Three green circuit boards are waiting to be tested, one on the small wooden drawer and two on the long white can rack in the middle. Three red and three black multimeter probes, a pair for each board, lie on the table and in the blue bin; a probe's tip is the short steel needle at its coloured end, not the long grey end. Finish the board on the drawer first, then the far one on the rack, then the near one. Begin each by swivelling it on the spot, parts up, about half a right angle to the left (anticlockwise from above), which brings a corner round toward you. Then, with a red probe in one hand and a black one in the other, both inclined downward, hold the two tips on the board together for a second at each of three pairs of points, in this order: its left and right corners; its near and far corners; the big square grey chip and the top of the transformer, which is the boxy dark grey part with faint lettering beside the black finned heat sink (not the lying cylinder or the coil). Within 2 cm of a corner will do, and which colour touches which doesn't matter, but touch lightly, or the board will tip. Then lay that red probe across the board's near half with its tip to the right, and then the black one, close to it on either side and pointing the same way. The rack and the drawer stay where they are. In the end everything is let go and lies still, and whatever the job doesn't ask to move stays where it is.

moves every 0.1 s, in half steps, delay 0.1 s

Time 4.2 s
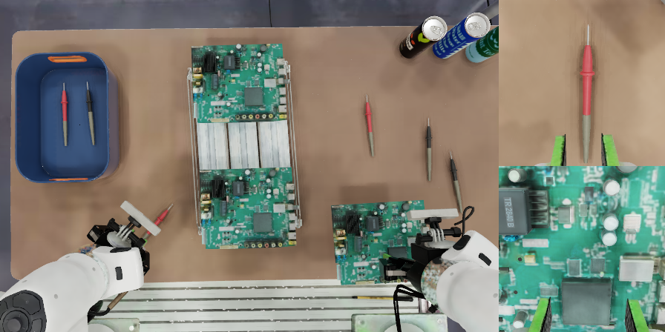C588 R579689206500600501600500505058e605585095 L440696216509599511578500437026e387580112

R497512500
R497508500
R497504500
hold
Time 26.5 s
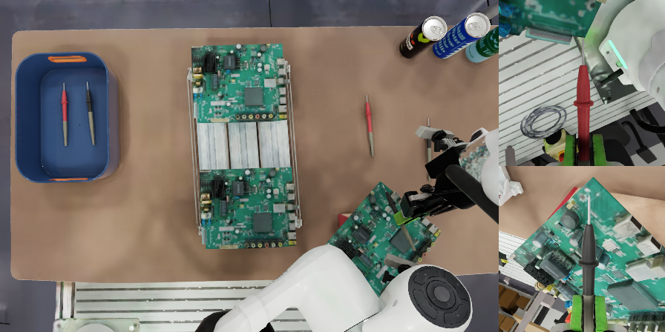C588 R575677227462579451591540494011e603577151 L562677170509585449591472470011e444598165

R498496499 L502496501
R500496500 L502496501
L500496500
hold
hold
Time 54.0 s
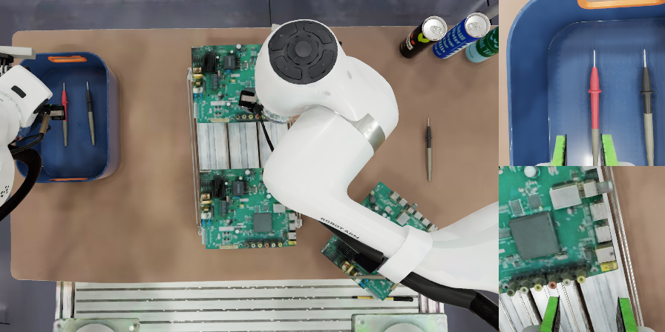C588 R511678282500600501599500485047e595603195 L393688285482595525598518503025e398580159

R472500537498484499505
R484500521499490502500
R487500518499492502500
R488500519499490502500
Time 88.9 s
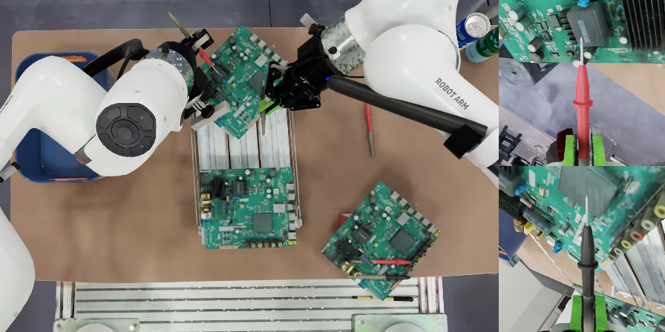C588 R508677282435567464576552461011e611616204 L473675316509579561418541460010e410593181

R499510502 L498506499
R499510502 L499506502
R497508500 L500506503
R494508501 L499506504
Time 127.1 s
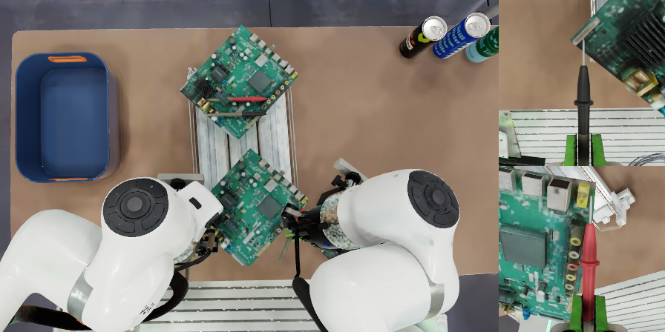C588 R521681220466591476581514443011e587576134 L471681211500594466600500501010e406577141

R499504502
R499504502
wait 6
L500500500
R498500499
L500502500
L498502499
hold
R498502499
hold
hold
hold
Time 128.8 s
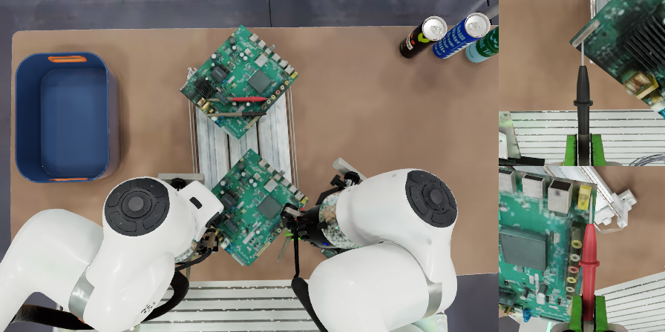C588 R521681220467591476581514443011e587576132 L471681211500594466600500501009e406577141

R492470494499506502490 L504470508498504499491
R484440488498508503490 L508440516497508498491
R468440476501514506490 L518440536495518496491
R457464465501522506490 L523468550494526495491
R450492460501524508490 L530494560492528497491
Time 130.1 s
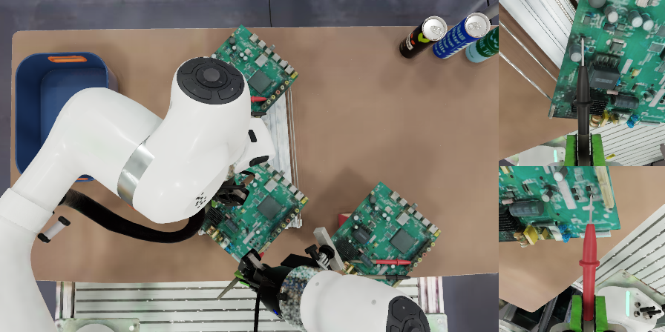C588 R494671201449586498544524414011e585583104 L484671241489591460587489451009e419590174

R476502482503514502490 L515500529497514498491
R477502487503514502490 L514498528497516498491
R467506480506514502490 L518502536498516499491
R482502484504508501490 L513504522498508499491
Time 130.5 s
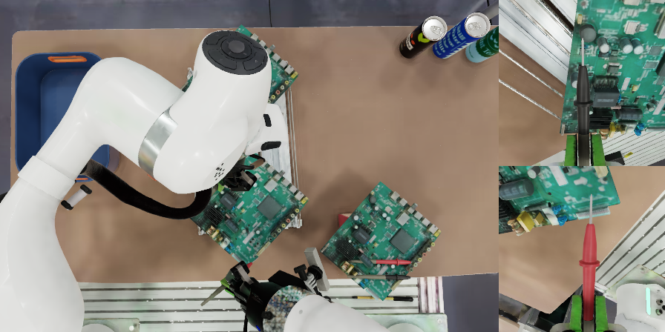C588 R488672197448586505535527410011e585585100 L487672247486590460581487443009e423596181

R491506496502506501490 L504504511498504499491
R496512502 L501504506498504499491
R491516498502504501490 L504514508
R492512497 L506516509498504499491
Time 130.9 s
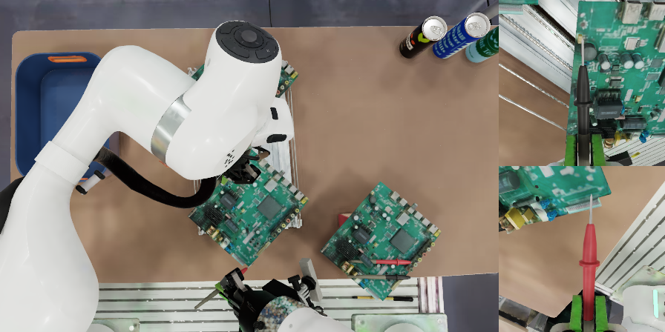C588 R487675196448585507532527409011e585586098 L488675249485590460579487441009e425600184

R494508498 L504510508
R494508498502502501490 L502506507501504498491
R493510500 L504508505
R494510498502502501490 L505506504
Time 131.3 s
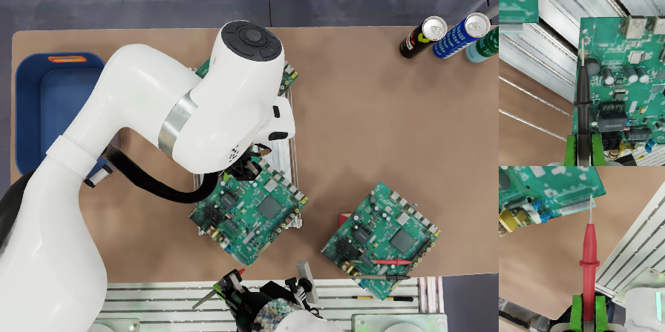C588 R486677195448585509531528409011e584586098 L489677250485591460578486439009e426602185

R496502502
R498496503
R499496502 L499496502
R499496502
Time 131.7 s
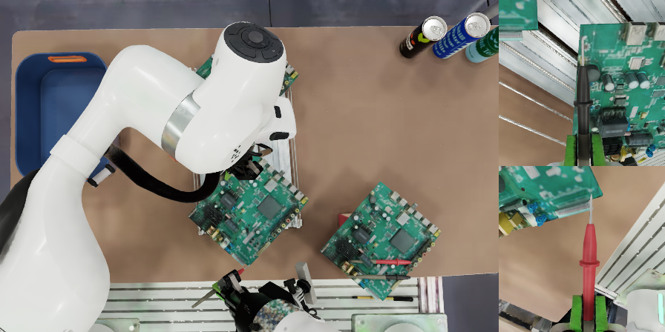C588 R485678195448585509530528409011e584586098 L489678251485591460578486439009e426602186

R499496502
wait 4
R500504500 L503506500
R503508500 L504512498500502500491
R503510500 L504512498
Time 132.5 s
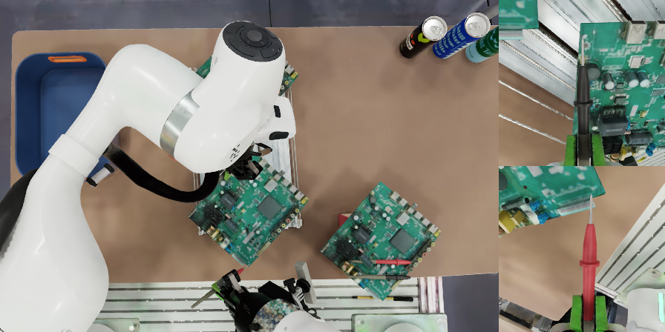C588 R485678195448585509530528409011e584586098 L489678250485590460578486438009e426602186

R502510501 L503510500
R499508502 L502506501
R497510500 L500508500
R497508500 L500508500
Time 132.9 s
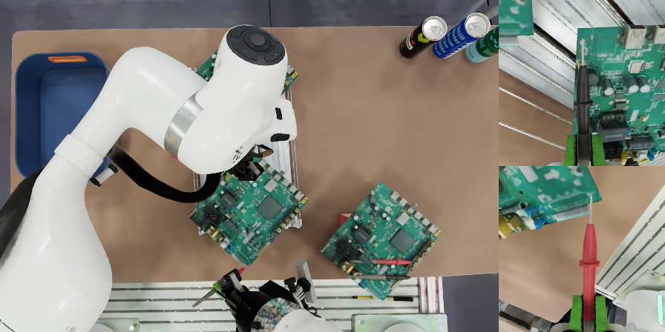C588 R485679195448585509530528409011e584585098 L489680250485590460577486438009e426602186

R496508502 L498508499
R496508502 L498506499
R496506502 L498504499
R497502500 L498504499500500500493
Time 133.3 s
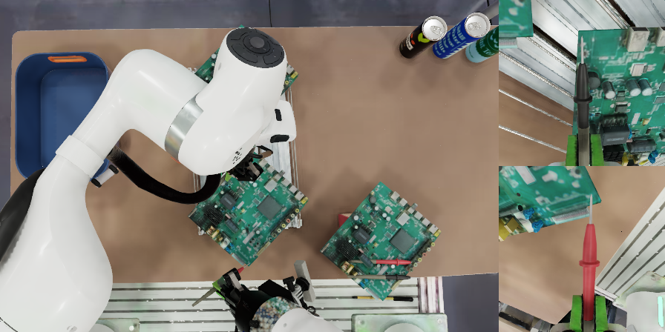C588 R485680195448585509530528409011e583585099 L489681250484590460577486438002e426602186

hold
hold
R500500500
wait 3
R500498500 L501498498515498494514
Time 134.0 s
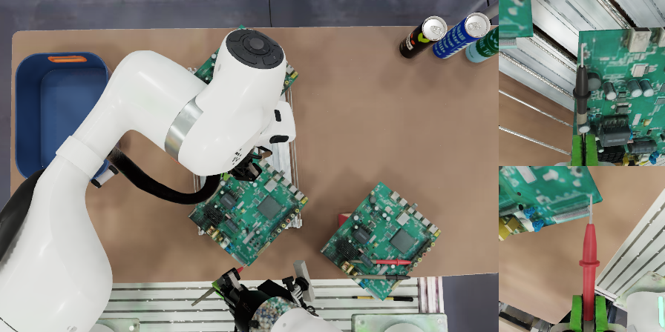C588 R485680195448585509530528409011e583585099 L489681250484590460577486438000e425599183

R500494500 L500496497530496487506
R500492500 L494494488538496483509
R501490498 L492498484535496484500
R501490498 L500506493535498481511
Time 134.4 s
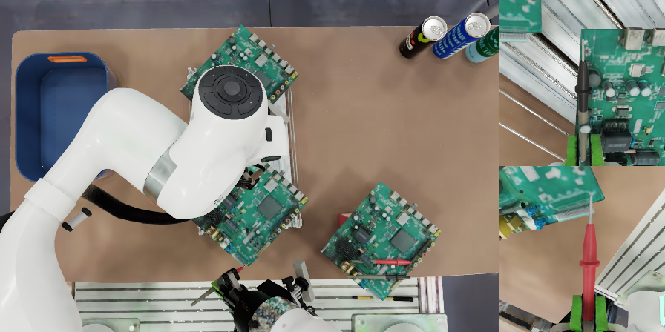C588 R485679195448585509530528409011e583585099 L489679250495598482578493437012e419589170

R501490498 L500506493536498482506
R501490498 L499498492536500482511
R504492498 L498498489535500484506
R504494498 L499502494520500490506
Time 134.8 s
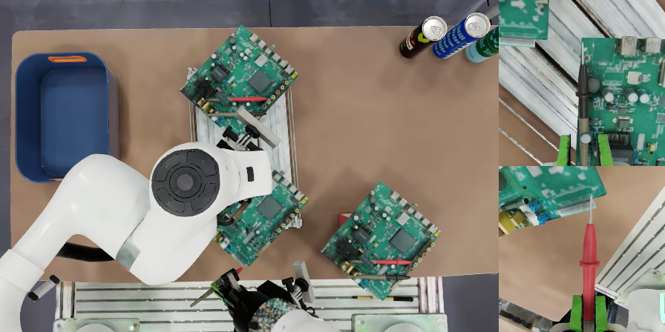C588 R485678195448585509530528409011e584585099 L489679249507599508577499436023e413581156

R502496497 L500504497505498496500
L505500504
L505498504
hold
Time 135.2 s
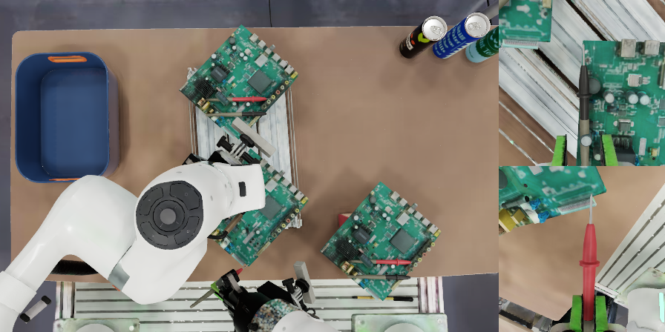C588 R485677195448585509530528409011e584586098 L489679249509599511578500437025e411580152

hold
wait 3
L502518501
L502532501
L500540503
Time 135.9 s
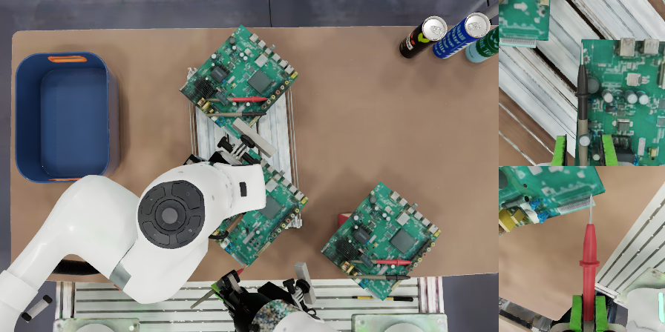C588 R485677195448585509530528409011e584586098 L489682248509599510578499437025e411580153

L500522503
L499512502
L499514502502502501500
L499520502
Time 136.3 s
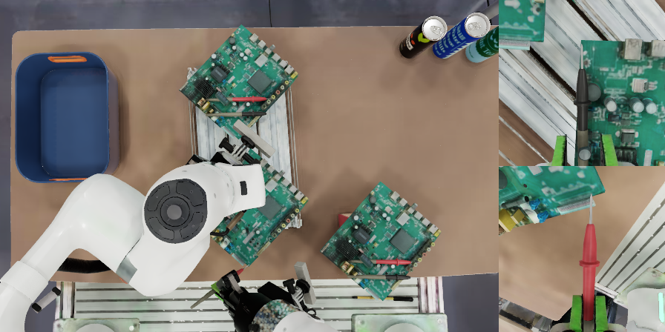C588 R485677195448585509530528409011e584586098 L489686248509599510578500437025e412580155

L500520503
L500514503
L499514502
L500514503
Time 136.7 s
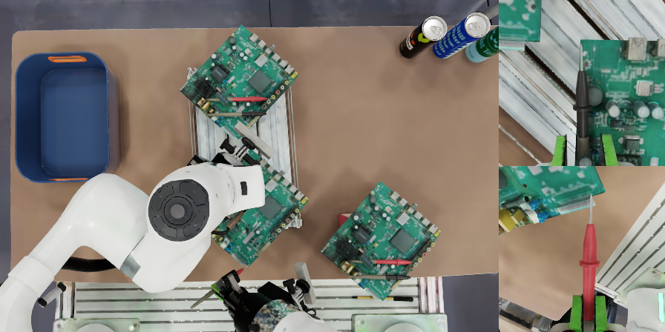C588 R485677195448585509530528409011e584586098 L489689248509599510577500436025e413581156

L500510503
L500504503
hold
hold
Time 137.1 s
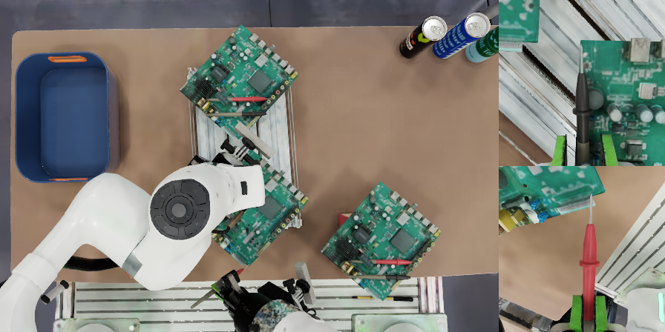C588 R485677195448585509530528409011e584586098 L489690248509599510577500436025e413581156

hold
hold
L500500500495500504500
L500502500492500507500
L502502501490500507500
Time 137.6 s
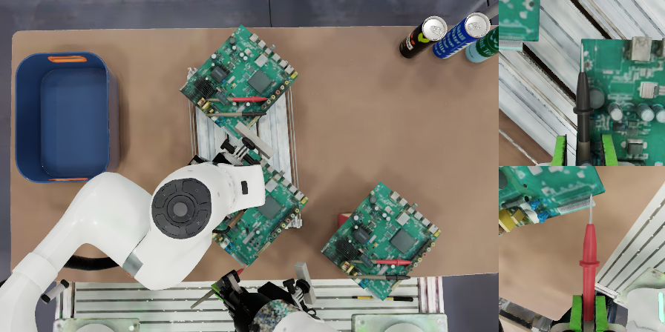C588 R485677195448585509530528409011e584586098 L489691248507599508577500436025e413581157

L502502504492500507500
L500500500495500504476
L502498501499500502476
L500500500500500500479
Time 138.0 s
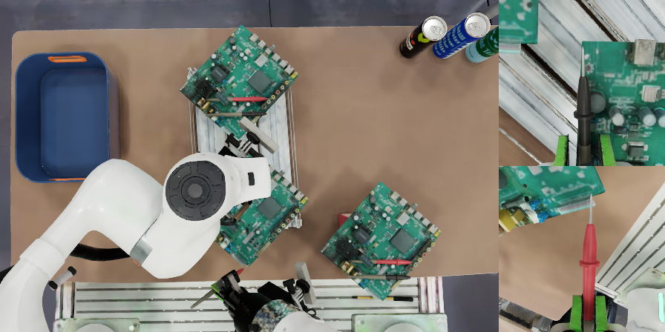C588 R485677195448585509530528409011e584586098 L489691249504600504577500436013e414583160

L498500499500500500488
L498500499500500500489
L498500499500500500489
L500500500500500500489
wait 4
L502474501491500506490
L502450501480500510490
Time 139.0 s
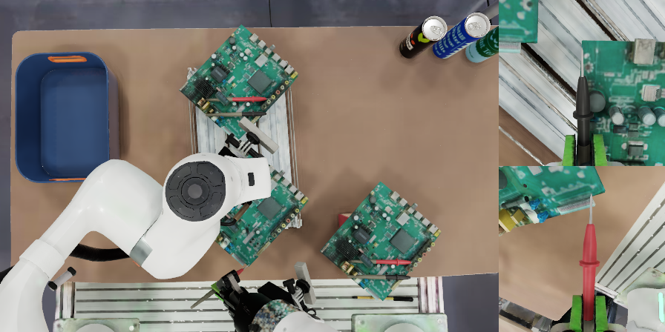C588 R485677195448585509530528409011e584586098 L489690248503600503577500437012e415584162

L505448506469502514490
L507472508465502516490
L507494508464502518490
L508486509464502518490
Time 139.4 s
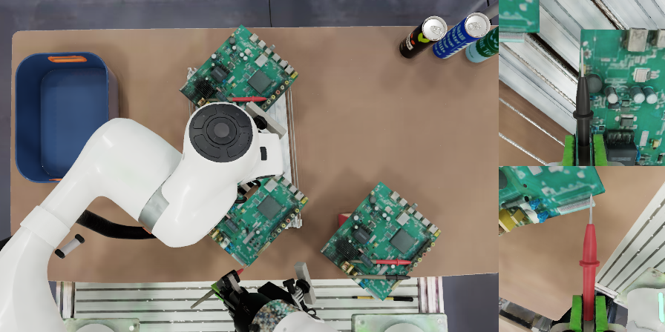C588 R485677195448585509530528409011e584586098 L489684249491598480577494437012e420590172

L504474508465502519490
L503476510464504518490
L507482510464504518490
L509484512471504515490
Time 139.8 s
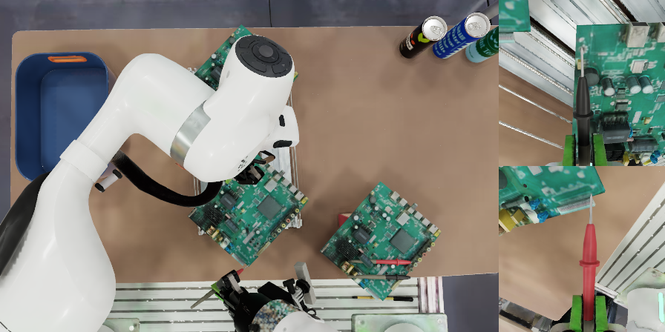C588 R485677195448585509530528409011e584586098 L489680249479587456577487437012e430607187

L506484509479504511490
L502486504491502506490
L498492503
L496494502
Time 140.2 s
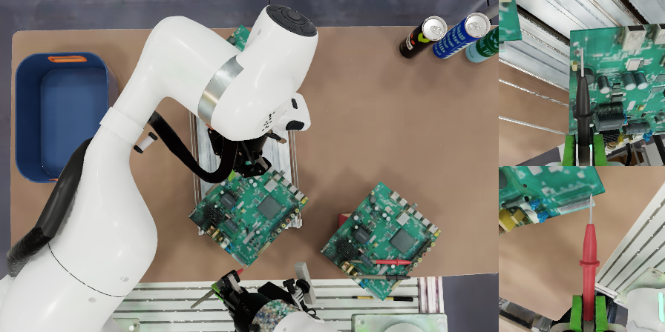C588 R485677195448585509530528409011e584586098 L490679250473582449577486437012e438623196

L497496500
hold
hold
hold
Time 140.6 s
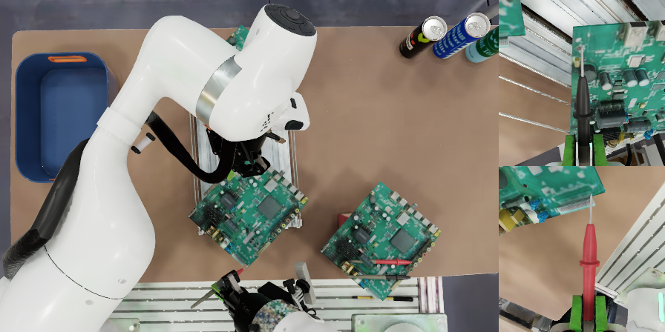C588 R485677195448585509530528409011e584586098 L490678250473582449577486437012e437622195

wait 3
R500504500 L501508498
R500508500 L500514497
R500508500 L501516498500502500490
R497508500 L500510497
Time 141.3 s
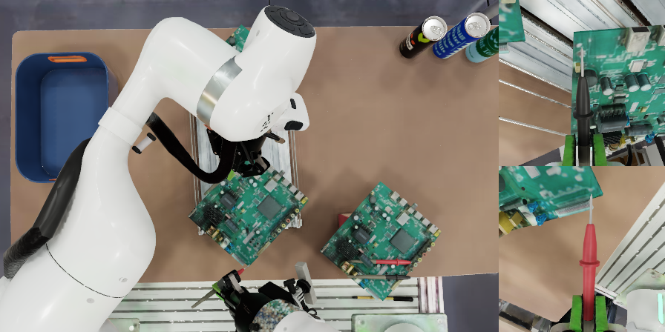C588 R485678195448585509530528409011e584586098 L490681250473582449576486437012e437622195

R496508502 L500504500
R496510502 L498506499
R496508502 L498506499
R493508502 L500508497
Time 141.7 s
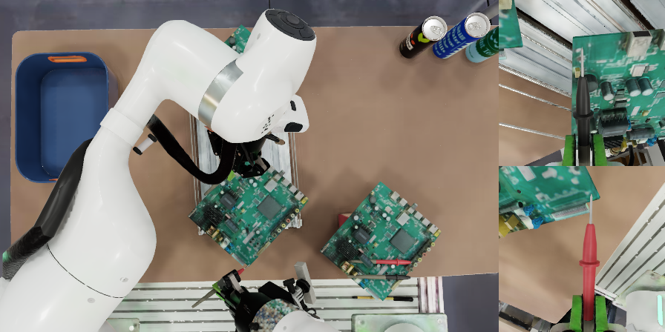C588 R485679195448585509530528409011e584585098 L490681250473582449576486437012e437621195

R493508502 L498508496
R493506502 L500508497
R495502504 L500504500
R496502502
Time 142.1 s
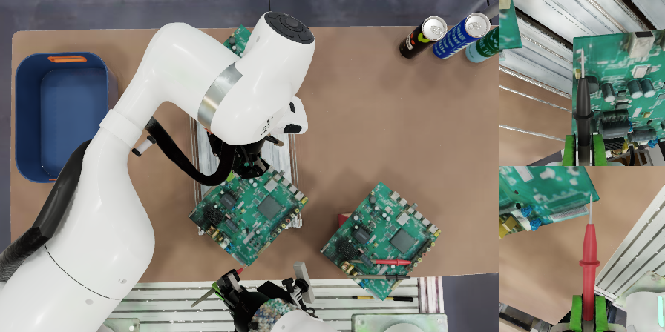C588 R485680194448585509530528409011e583585099 L490682250473582449576486436012e436620195

R496502502
hold
hold
hold
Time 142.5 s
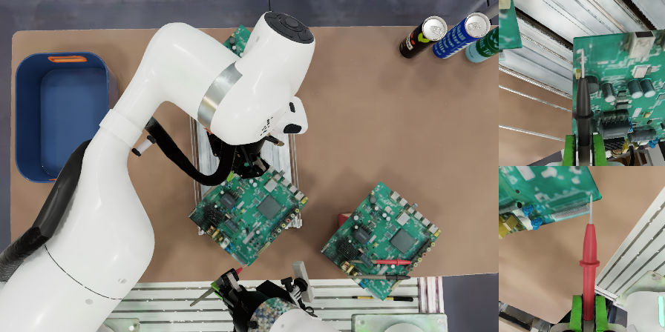C588 R484680195448585509530528409011e583585100 L490682250473582449576486437012e436620195

hold
L501502498
hold
L501502498
hold
R500502500
R499502502
L498500499
hold
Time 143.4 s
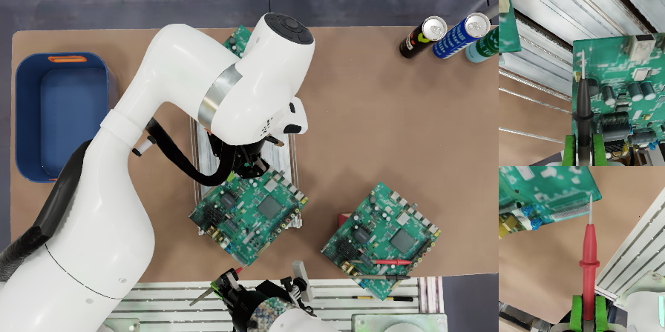C588 R484681195448585509530528409011e583585100 L490682250473582449576486437011e436620195

hold
hold
R505470506 L496472495498502499490
R510440513500498503490 L495444494
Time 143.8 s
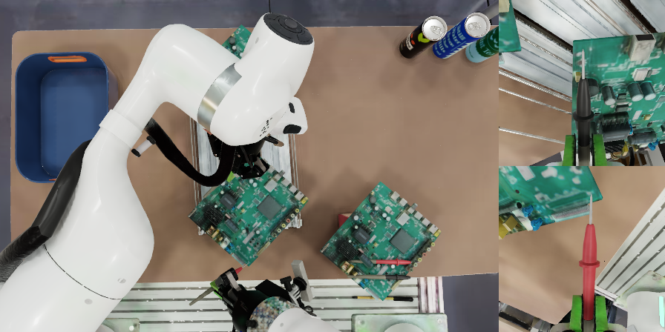C588 R484680196448585509530529409011e583585100 L490682249473582449576485436011e436619194

R519438527501492508490 L484440485492510497490
R528462536503490510490 L474460475486516495490
R535486549503490510490 L470486467484518495490
R531482549504488511490 L468486466485518494490
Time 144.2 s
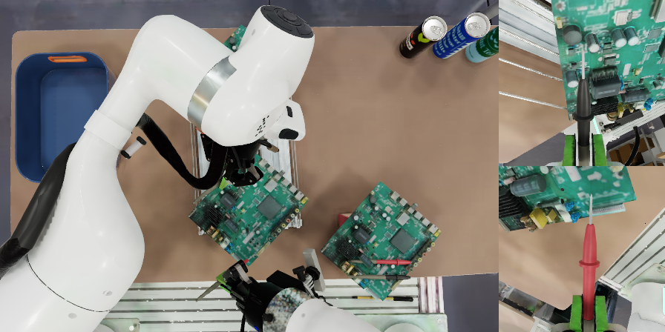C588 R490671203443582508534532412011e585584101 L485673245470578445569477431011e434616193

R529486547504488511490 L465482463486518495490
R529492547504488508490 L466488462485518494490
R517496528501492506490 L480498480491510496490
R512496524502494504490 L484502485492508497490
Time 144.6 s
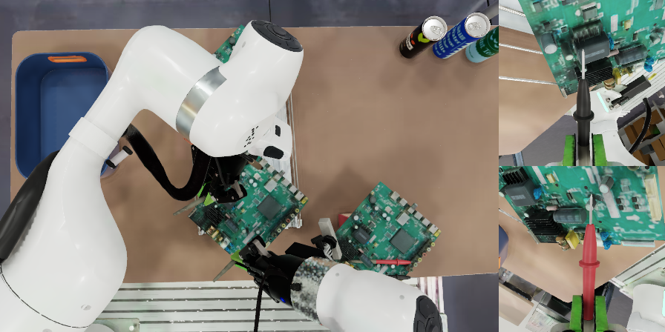C588 R496670213437578506538536415011e586581108 L479671238467574441560468427011e430609191

R512500524505494504490 L483500482494512495490
R519502532505496504490 L479502474492512497490
R513502522 L485500486497506498490
R504504511e509492522 L489504492497504498490
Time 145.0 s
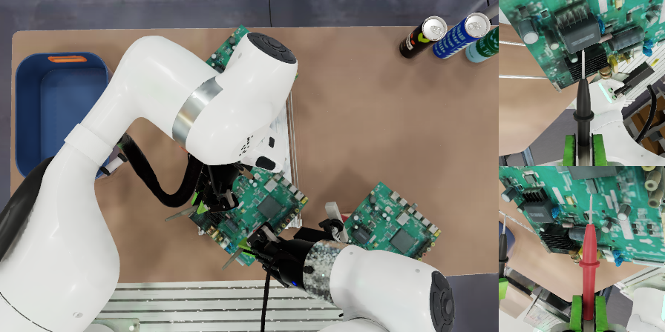C588 R499671218436577506539539417011e586579113 L476671234464572440554463424011e428606189

R500508503502498501490e509494517 L494508495497506498490
R504512508 L493508492496506499490
R507510510500496503490 L492504494
R503504510 L492504494497504498490
